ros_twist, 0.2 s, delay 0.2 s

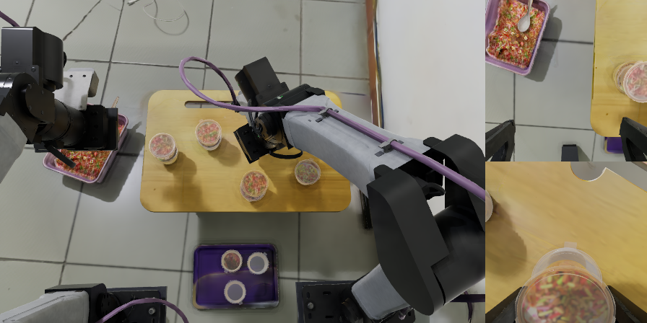R 319 -66 55, 22 11 -97, 45 -89 0, 52. L 295 234 159, 25 1 -97, 1 -100 -1, 75. Camera 58 -12 717, 31 -2 -95, -3 -100 1

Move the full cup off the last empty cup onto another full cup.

right_twist: {linear: {x: -0.067, y: -0.092, z: 0.110}, angular: {x: 0.01, y: 0.00, z: -0.19}}
right_gripper: {position: 0.048}
left_twist: {linear: {x: 0.000, y: 0.000, z: 0.000}, angular: {x: 0.00, y: 0.00, z: 0.00}}
left_gripper: {position: 0.075}
